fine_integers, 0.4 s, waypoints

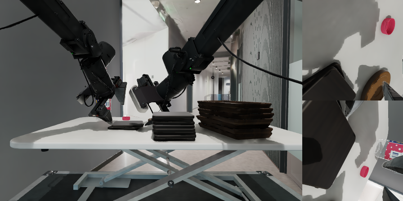R 577 25 51, 50 66 -57, 35 44 82, 88. L 589 110 47, 60 -23 -77, 72 -28 64, 88. Camera -34 -10 107, 100 1 -4, 1 -100 0
57723,2512,5052,8272,24114,12734,8780,58909,10999,4750,20843,14216,5157,8773

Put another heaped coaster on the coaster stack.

56914,3903,5648,7954,24241,13107,8780,58343,9670,4894,20851,14001,4711,8780
